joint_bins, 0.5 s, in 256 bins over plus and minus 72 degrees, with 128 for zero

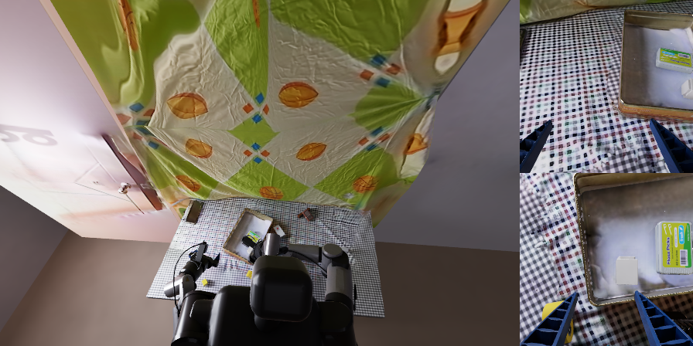R joints -68 -30 78 -96 129 -57 115, 347 78 101, 19 37 -91, 89 -46 -1, 61. L joints 22 10 21 -121 -124 -54 -47, 337 312 125, 78 -21 -59, -24 -97 2, 101. Camera -62 17 1338, 63 4 -78, 7 -100 1

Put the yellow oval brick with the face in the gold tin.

134 123 130 120 137 131 130 158 128 128 128 128 128 128 128 255
